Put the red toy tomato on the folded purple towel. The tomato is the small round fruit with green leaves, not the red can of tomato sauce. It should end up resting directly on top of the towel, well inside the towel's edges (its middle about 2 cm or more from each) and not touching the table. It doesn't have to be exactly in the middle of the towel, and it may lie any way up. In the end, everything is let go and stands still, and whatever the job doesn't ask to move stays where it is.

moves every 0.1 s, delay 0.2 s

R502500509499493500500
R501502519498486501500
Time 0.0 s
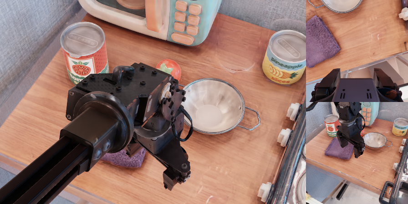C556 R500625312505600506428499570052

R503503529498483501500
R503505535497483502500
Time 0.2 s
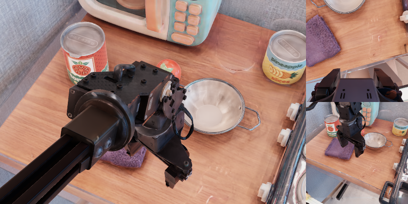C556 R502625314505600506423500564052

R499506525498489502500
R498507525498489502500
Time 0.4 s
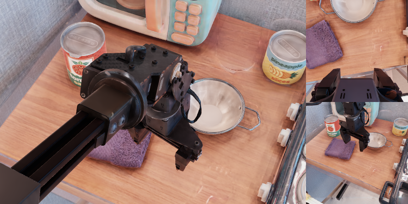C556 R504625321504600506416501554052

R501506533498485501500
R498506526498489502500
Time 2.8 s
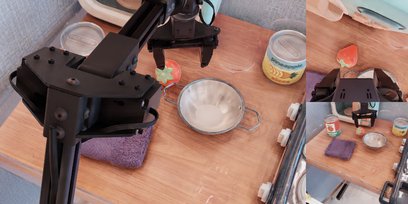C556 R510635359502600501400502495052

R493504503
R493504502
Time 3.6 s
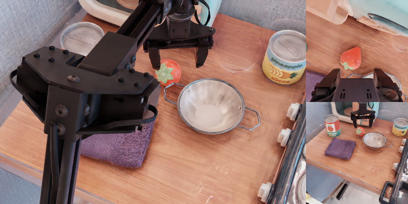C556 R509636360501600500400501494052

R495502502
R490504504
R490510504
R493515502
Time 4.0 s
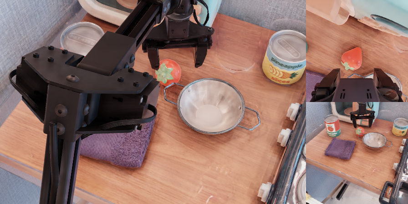C556 R507637360501600500400501493052

R497520500
R499522499
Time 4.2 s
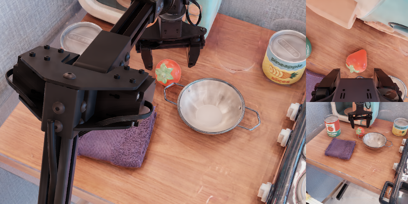C556 R506639361501600500400501492052

R499522498
R499519498
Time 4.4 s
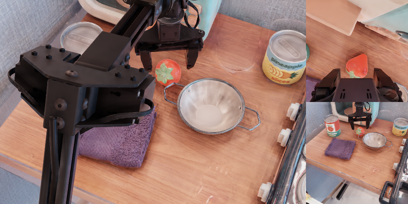C556 R506642362501600501400501492052

R499512498
R499508498
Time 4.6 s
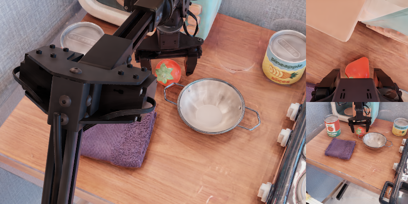C556 R505646362501600500400501492052

R500504499500501500478
R500503499500501500478
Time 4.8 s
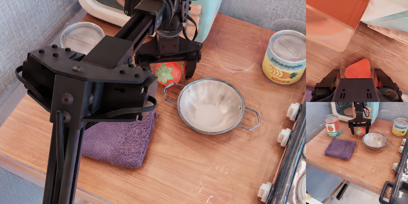C556 R505647361501600500400501492052

R500503498500501500489
R500502499500500500492
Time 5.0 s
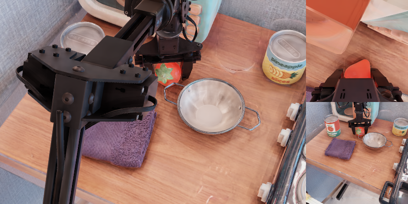C556 R505647362501600500400501492038

R499503498499500500492
R499502498500501500493
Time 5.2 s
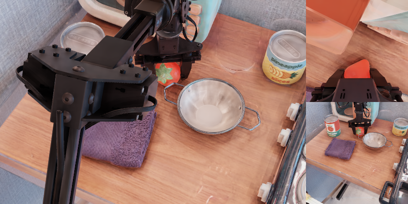C556 R505647362501600500400501492037

R499490499
R497479499
R490464501
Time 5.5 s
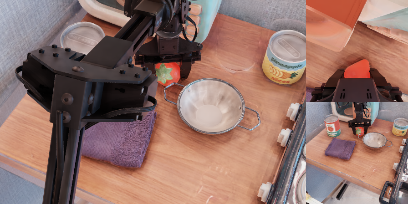C556 R505647361501600501400501493037

R484452504
R489465505
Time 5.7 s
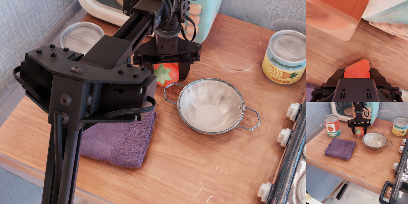C556 R504643360500600497400500494037

R496483505503499499490
R501493502
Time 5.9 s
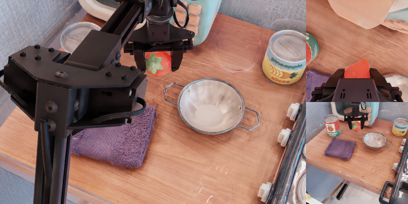C556 R500635361500600499400500493037

R501496501
R502496501
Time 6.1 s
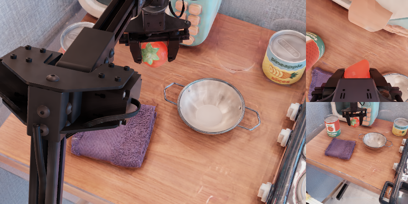C556 R500634361500600499400500493037

R501496502
R502497501
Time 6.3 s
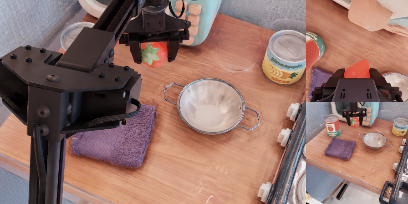C556 R500634361500600499400500493037

R501498501
hold
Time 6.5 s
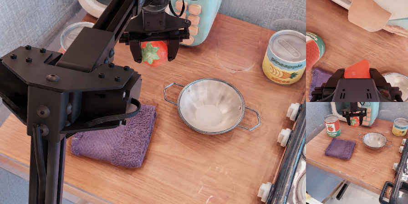C556 R500634361501600500400500493037

hold
R495499490500499500490
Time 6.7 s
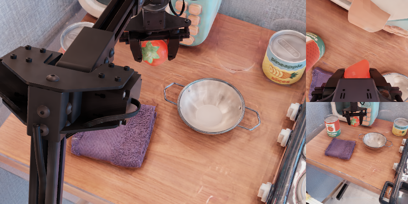C556 R500634361500600500400500493037

R490499481500497500490
R484499473500497500490
R480500471501497499490
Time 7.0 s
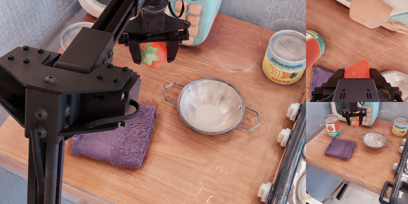C556 R499634357500600498400500493037

R483501477500497499490
R483504478501497500490
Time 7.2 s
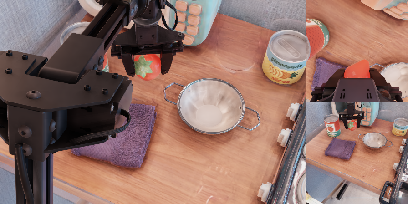C556 R496634352500600499400500491037

R482509474501497500504
R487506481
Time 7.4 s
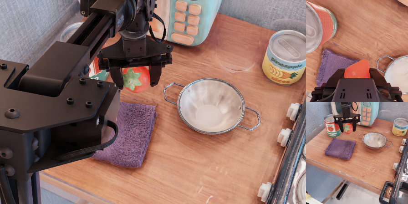C556 R493635348500600499401500489037

R490509486500498500490
R490514486501498500490
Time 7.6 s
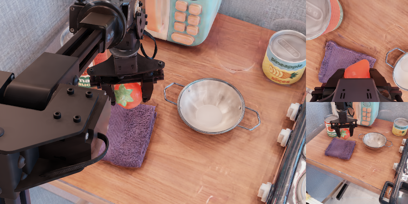C556 R490637343500600498401500488037

R490517486499497500490
R493515491500497500490
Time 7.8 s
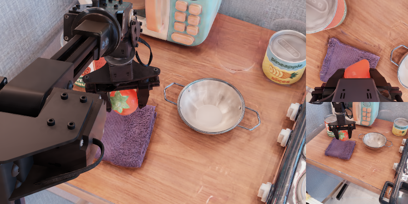C556 R489640340500600499401500487037

R496512495
R497511496
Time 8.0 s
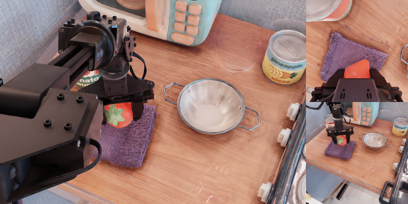C556 R487642339500600500401500486037

R497507498500498500504
R497507497
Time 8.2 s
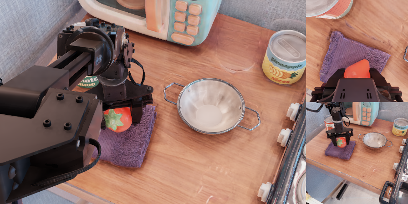C556 R487643339500600501401501486037

R498505497499499500515
R498503498499499500515
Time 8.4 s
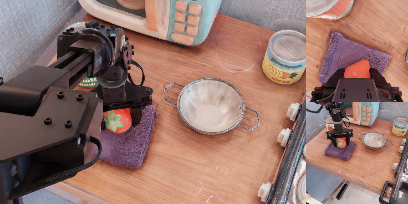C556 R487644339500600501401501485037

R498503498499499500509
R498502498
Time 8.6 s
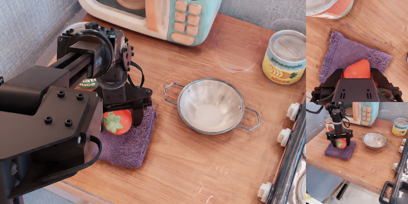C556 R487644338500600500401500485050

R499503498
R499502499
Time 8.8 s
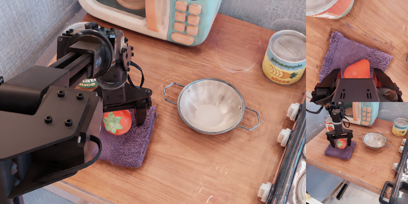C556 R487645338500600500401500485050

R499495500
R499489501
R500479503
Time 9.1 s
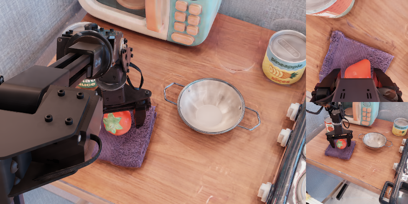C556 R487645338500600500401500485050

R501470502
R501460504503500499500
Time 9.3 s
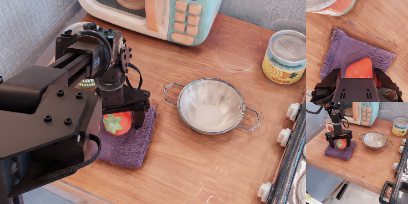C556 R486643337500600496401499485050

R501455504503500499500
R501470504503500499500
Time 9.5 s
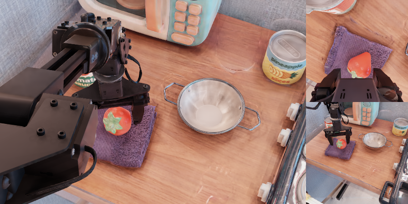C556 R486636337500600496401499485050

R502487504503499499500
R501496502
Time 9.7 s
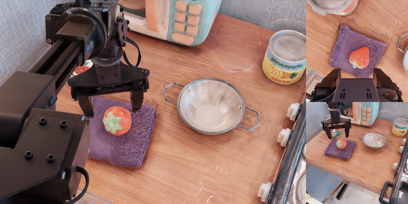C556 R486630338500600499401500484050

R501497502
R501497501
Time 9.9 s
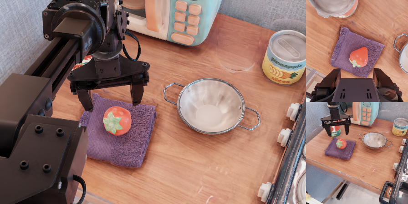C556 R486629338500600499401500484050

R501497501
R501498501
R501498501
hold
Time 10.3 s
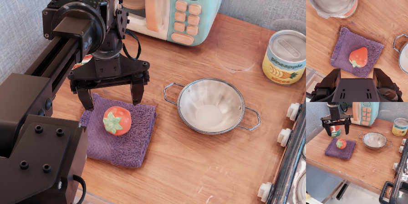C556 R486629338500600499401500484050

hold
hold
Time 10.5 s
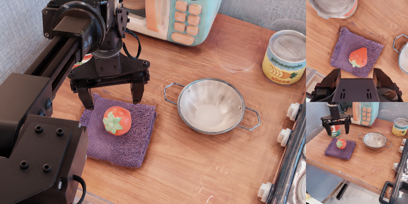C556 R486629338500600499401500484050

hold
hold
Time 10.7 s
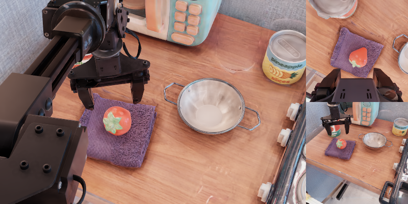C556 R486629338500600499401500484050

hold
hold
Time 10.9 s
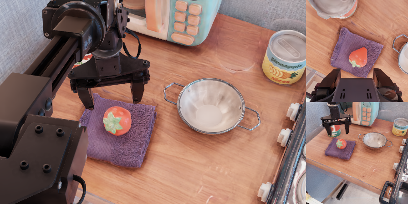C556 R486629338500600499401500484050

hold
hold
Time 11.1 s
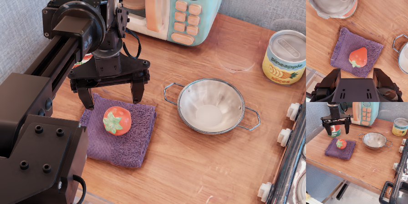C556 R486629338500600499401500484050

hold
hold
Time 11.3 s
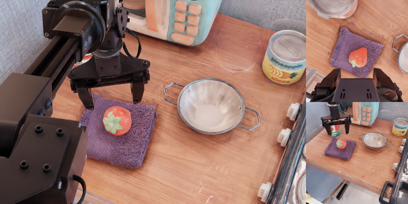C556 R486629338500600499401500484050

hold
hold
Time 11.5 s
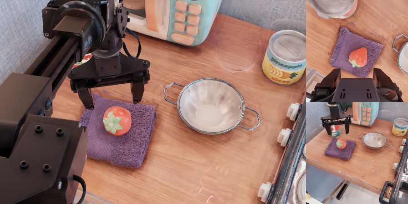C556 R486629338500600499401500484050

done
